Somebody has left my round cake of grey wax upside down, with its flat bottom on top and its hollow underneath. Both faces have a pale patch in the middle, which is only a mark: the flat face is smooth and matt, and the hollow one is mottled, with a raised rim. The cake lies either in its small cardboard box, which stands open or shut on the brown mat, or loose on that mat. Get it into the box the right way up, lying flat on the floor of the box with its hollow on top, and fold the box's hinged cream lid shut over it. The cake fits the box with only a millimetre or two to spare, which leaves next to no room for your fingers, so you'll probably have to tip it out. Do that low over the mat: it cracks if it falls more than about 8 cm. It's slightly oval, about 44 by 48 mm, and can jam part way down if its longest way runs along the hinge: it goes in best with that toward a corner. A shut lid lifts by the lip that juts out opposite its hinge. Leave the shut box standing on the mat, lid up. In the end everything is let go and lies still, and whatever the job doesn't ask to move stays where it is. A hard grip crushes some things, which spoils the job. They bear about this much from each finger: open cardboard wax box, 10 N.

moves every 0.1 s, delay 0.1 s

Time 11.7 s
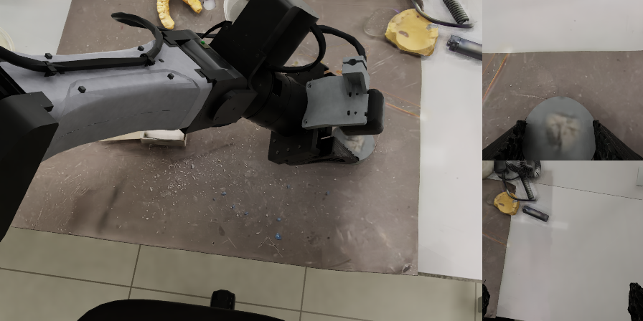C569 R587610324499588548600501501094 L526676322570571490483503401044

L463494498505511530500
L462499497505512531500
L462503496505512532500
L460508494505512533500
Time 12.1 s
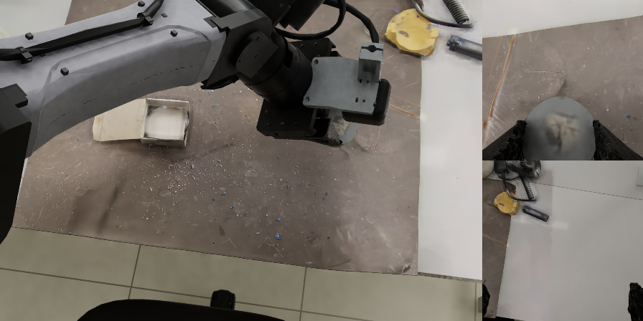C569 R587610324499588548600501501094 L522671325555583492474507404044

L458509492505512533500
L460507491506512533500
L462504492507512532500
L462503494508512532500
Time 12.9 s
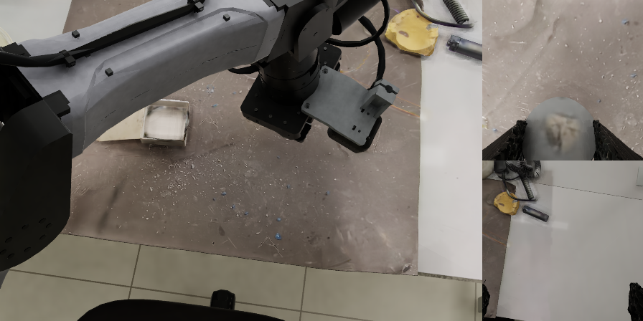C569 R587610324499588548600501501094 L509673327509600503451508413044

L461498501513512530500
L462496502515512529500
L462496503516512529500
L461497502516511529500
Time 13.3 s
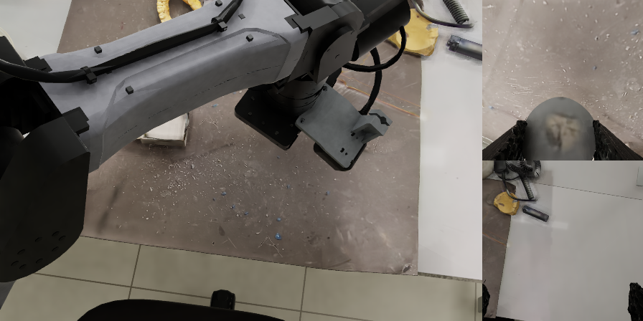C569 R587610324499588548600501501094 L504673328490598518441508420044

L461497501515510528500
L467493502512508524500
L471490504512507521500
L473489504513507520500
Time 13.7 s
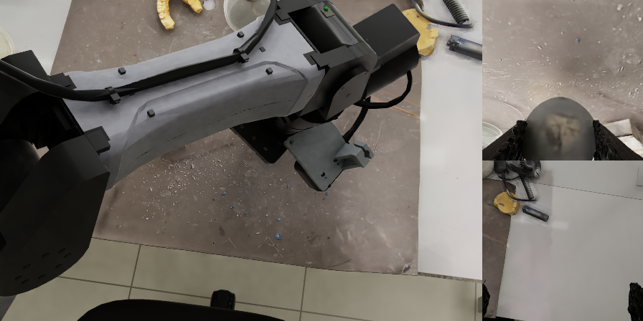C569 R587610324499588548600501501094 L498674330474591533432507427044

L471491502513507521500
L477490501510506517500
L480487503514506517500
L480486505517506519500
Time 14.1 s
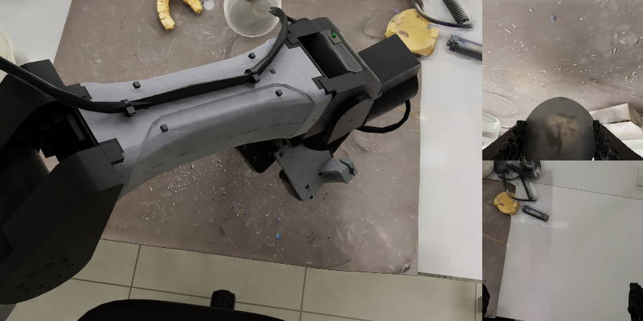C569 R587610324499588548600501501094 L494675330465584542428504430044

L480487503521504523500
L483486503523502524500
L484488503520500522500
L483486503517499520500
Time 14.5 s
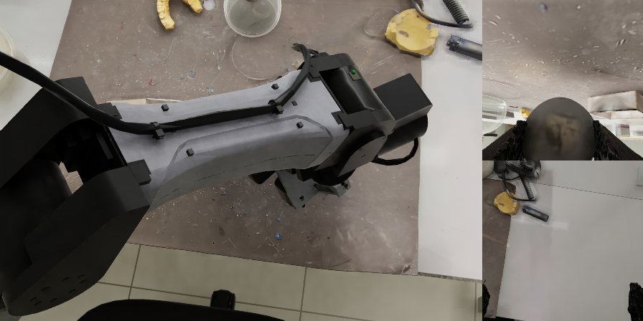C569 R587610324499588548600501501094 L494676330455569556425504434044

L483481504512499515500
L485478503509500512500
L486480502506500511514
L487482500504501510500
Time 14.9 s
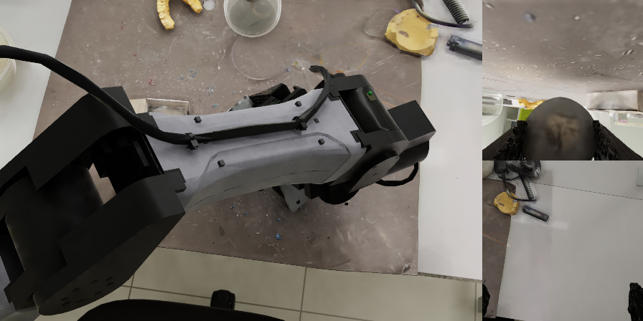C569 R587610324499588548600501501094 L492675331451563560426506433047

L488483500504501510496
L488484499503501510495
L489486499502501509500
L490490498501501508500
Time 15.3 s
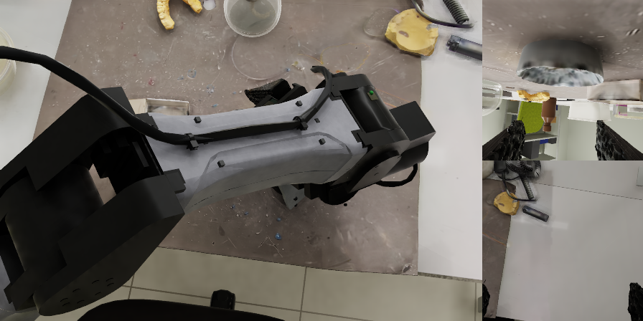C569 R587610324499588548600501501094 L492673331449560562426506434051

L491493497499500507500
L493496497499500505500
L496498498499500503500
L498501499499500501517
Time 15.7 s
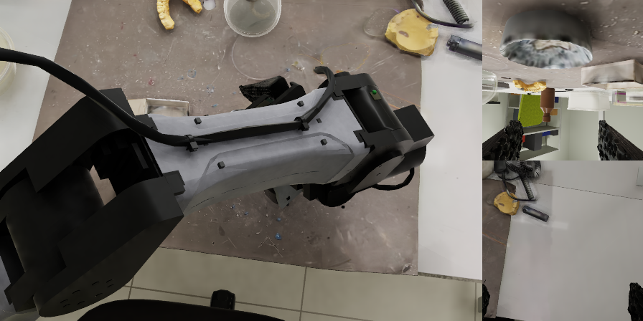C569 R587610324499588548600501501094 L490671331446556563425502434052

L499502499499500500517
L500502499499500500509
L500502499
L500502499
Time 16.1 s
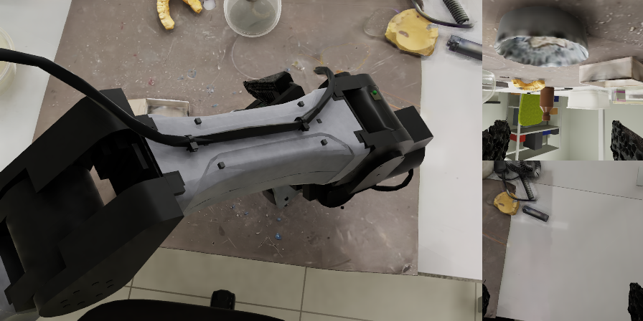C569 R587610324499588548600501501094 L489671331446556563425502434069

L500502499
L500502499
L500502499
L500502499
L500502500
L500502500
L500502499
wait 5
L500497500494500495516
L501493499488500490516
L502491500484499485516
L504484501484497479509
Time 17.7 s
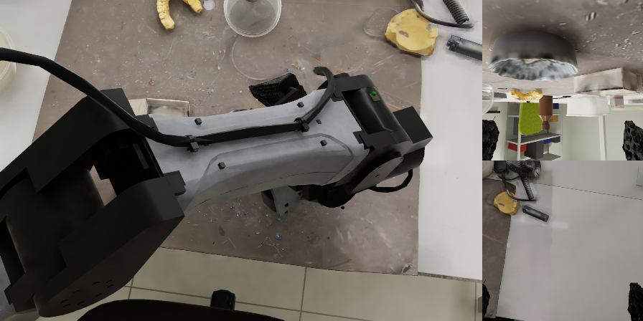C569 R587610324499588548600501501094 L489673329447562558425497434087

L505480503486493475505
L506482503488491474500
L508487501488489474500
L510489500488489473500
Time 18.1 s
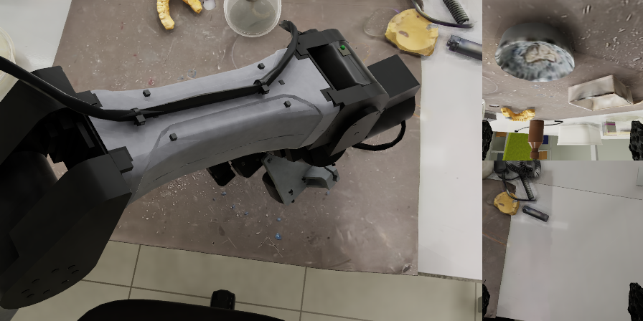C569 R587610324499588548600501501094 L489672329455578543430499429093

L511488501489488472500
L513484501490487471500
L513484501491486471500
L513486500491485471500
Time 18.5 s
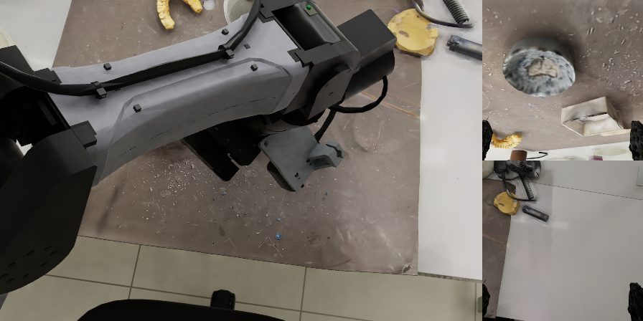C569 R587610324499588548600501501094 L490674328468591526440502420093

L513487500490485471500
L515486501491485471500
L516484503491484470500
L518483503491484470500
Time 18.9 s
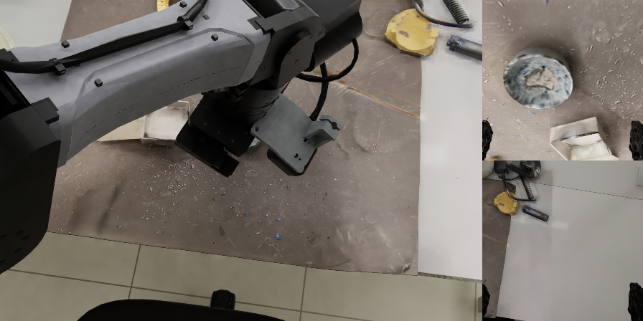C569 R587610324499588548600501501094 L490676327481598512451501413093

L518482503491484469500
L519481503492484469500
L520480503492484469500
L522478505492484469500
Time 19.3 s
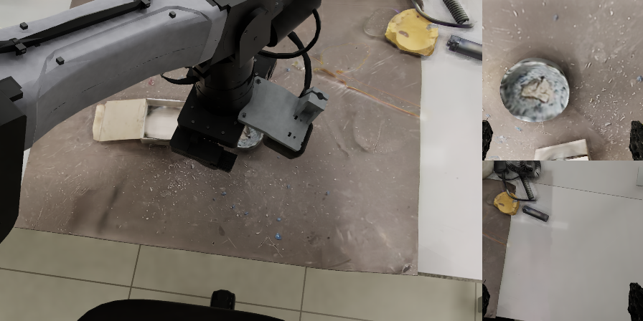C569 R587610324499588548600501501094 L490677325500600498465498406093

L521477507496488475500
L519476508500492480500
L517476508503496485500
L515476507504497487500
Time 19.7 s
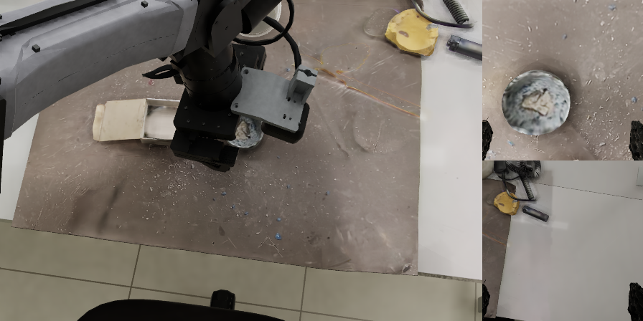C569 R587610324499588548600501501094 L492678324515598490474494404093

L513476508505497488500
L512476509505497489500
L509478508504497491500
L506485507503498494500
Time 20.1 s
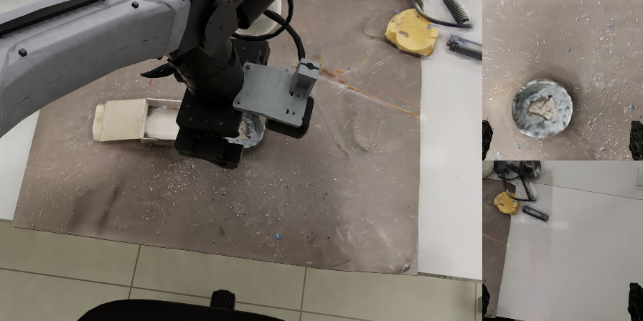C569 R587610324499588548600501501094 L494675325521598493475498403093

L503494505501499497500
L502499503
hold
hold
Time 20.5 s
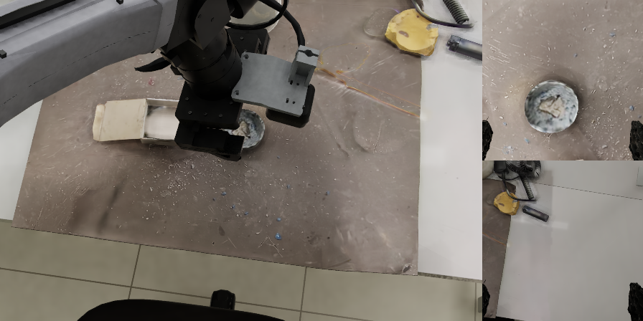C569 R587610324499588548600501501094 L495672326524597494476500403093

hold
L501502502500492500500
L501503503500484500500
L500504503500478500500
L498506501500475501500
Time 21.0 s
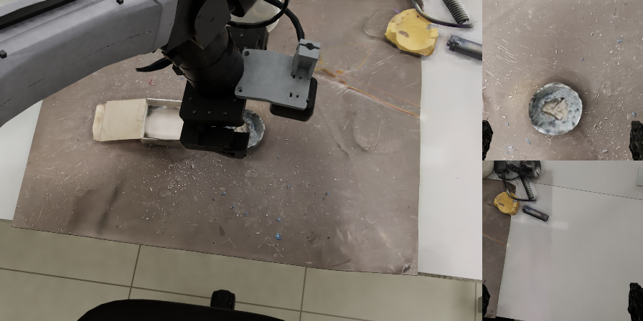C569 R587610324499588548600501501094 L496672327526597496485500401093

L497505501500474501500
L498504503501473502500
L497504505502472502500
L498504504502472502500
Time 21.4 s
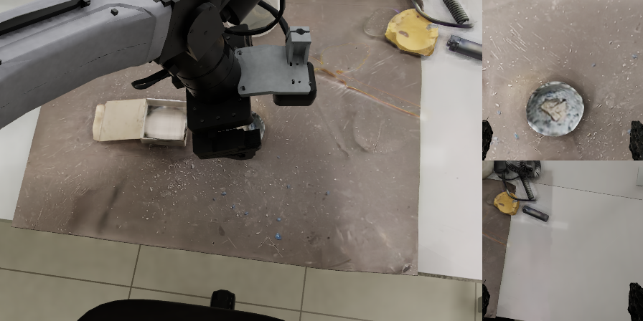C569 R587610324499588548600501501094 L495674327527596500510497401093

L498505502502472502500
L499504502502472502500
L499504503503472502500
L498504503503472502500
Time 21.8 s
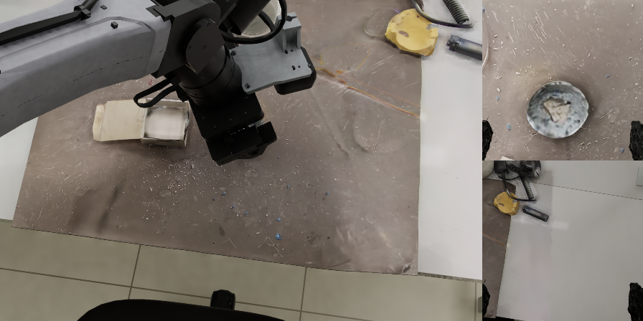C569 R587610324499588548600501501094 L495675328525597505537496407093

L498508503503479502500
L498511503503486502500
L498512503504492502500
L498513502504496503500
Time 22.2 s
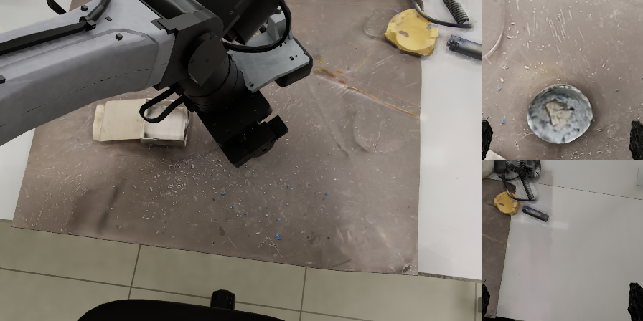C569 R587610324499588548600501501094 L495677328524597510554495416093

L498511501504498503500
L498512501503499503495
L498515499503500503495
L497517499503500504492
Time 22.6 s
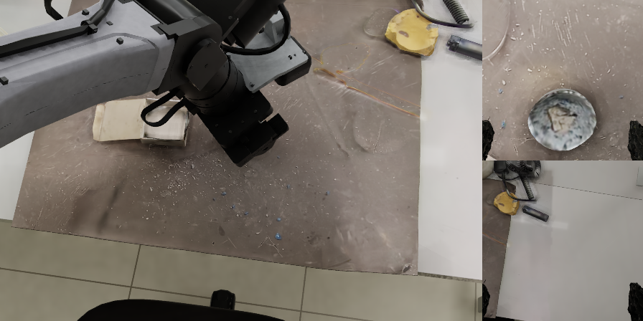C569 R587610324499588548600501501094 L496678329524596512556496418089

L497517498502500504492
L497515499502500504492
L497514499502500504493
L496514498502500505492
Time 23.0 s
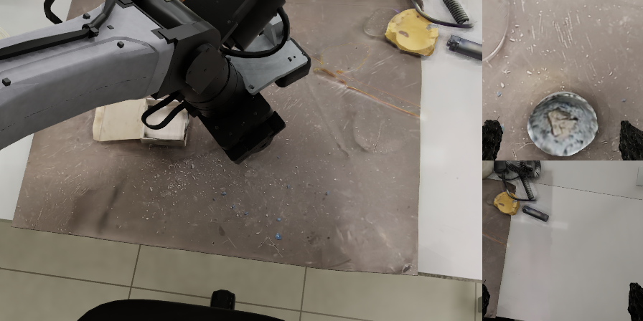C569 R587610324499588548600501501094 L496679329525596512557496418078

L496514498502500505492
L496514498501500505492
L497512498501500504492
L497510499500500503492
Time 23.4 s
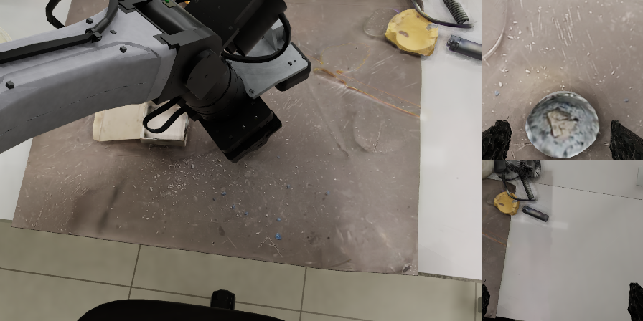C569 R587610324499588548600501501094 L496680329524596513557498418066

L497509499500500503492
L498506499499500502492
L500502499500500501492
L500500499500500500492
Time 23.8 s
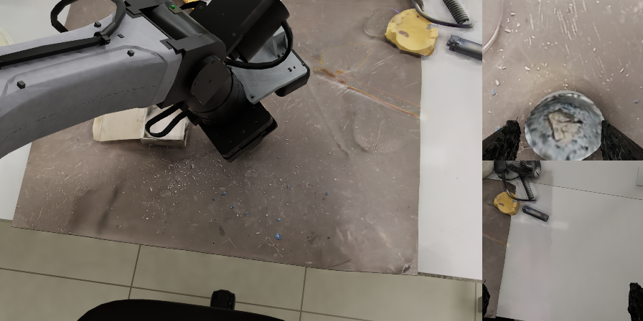C569 R587610324499588548600501501094 L495682329521597514557499418053

L500499499500500500492
L500499500500500500492
L500499500500500500492
L500499500500500500495
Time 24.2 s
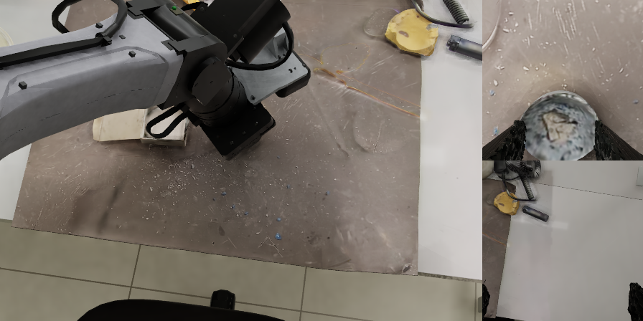C569 R587610324499588548600501501094 L495682329521597514557499418047

L500499500500500500495
L500499500500500500506
hold
hold
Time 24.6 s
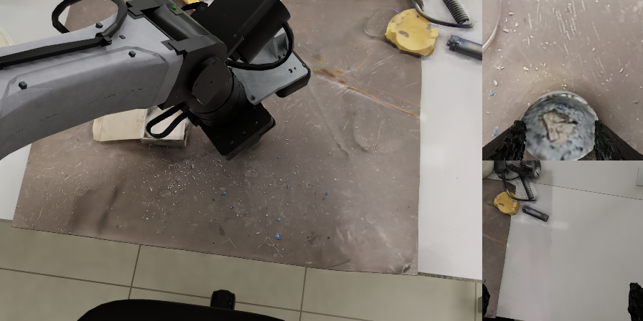C569 R587610324499588548600501501094 L495682329521597514557499418047

hold
L500485500
L500470500
L497461501498500501500
L494455502498499502500
L483463502495498507500
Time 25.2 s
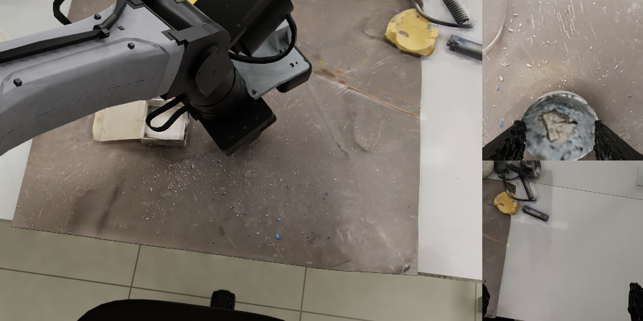C569 R587610324499588548600501501094 L496677329519597512557499418047

L472473500492497512500
L464481500489496516500
L458491501487495519500
L454500499484496521500
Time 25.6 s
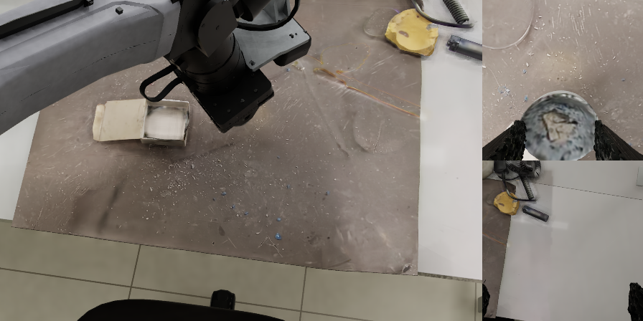C569 R587610324499588548600501501094 L491669331511599508560500420047

L453502495483496522500
L463499493487498517500
L466496493488499515500
L469495493489499514500
